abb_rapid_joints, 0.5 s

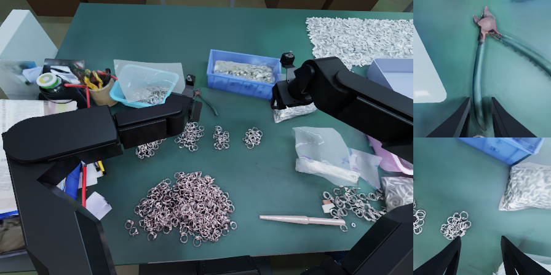R joints 54 137 -67 -98 -116 -41 75, 596 -234 137, 25 4 -97, 15 -99 0, 47. L joints -77 -160 75 92 114 52 -43, 670 41 16, 50 -14 -86, -30 -95 -2, 24. Torso joints 240. Base. Camera 264 46 583, 46 -9 -88, -9 -99 6
T_ROB_R: MoveAbsJ [54.3,136.9,-67.4,-97.6,-115.8,-40.7,74.9], vmax, fine, tool0;
T_ROB_R: g_MoveTo 46.9;
T_ROB_L: MoveAbsJ [-77.0,-160.4,75.4,92.2,114.0,51.7,-43.1], vmax, fine, tool0;
T_ROB_L: g_MoveTo 24.2;
Set_torso [240.0];
Set_base [0.0,0.0,0.0];

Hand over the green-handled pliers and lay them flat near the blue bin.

T_ROB_R: g_MoveTo 48.3;
T_ROB_L: MoveAbsJ [-74.5,-159.9,75.8,95.5,115.4,54.3,-45.2], vmax, fine, tool0;
T_ROB_L: g_MoveTo 24.7;
